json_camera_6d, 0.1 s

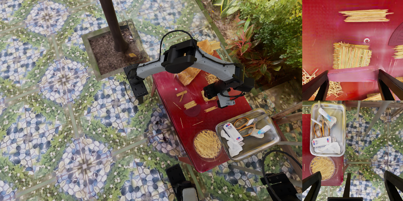R 419 296 510, 40 6 91, 40 89 -24, 98. L 336 -42 856, -1 24 97, -93 35 -10, 74. Camera 876, 0 -25 -97
{"right": {"position": [0.419, 0.296, 0.510], "rotation": [0.823, -0.460, -0.333, 0.399, 0.886, -0.236], "gripper": 0.098}, "left": {"position": [0.336, -0.042, 0.856], "rotation": [0.362, 0.905, -0.224, -0.932, 0.348, -0.099], "gripper": 0.074}}

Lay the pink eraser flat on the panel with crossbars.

{"right": {"position": [0.419, 0.296, 0.510], "rotation": [0.823, -0.460, -0.333, 0.399, 0.886, -0.236], "gripper": 0.098}, "left": {"position": [0.336, -0.040, 0.880], "rotation": [0.341, 0.912, -0.226, -0.940, 0.328, -0.093], "gripper": 0.071}}
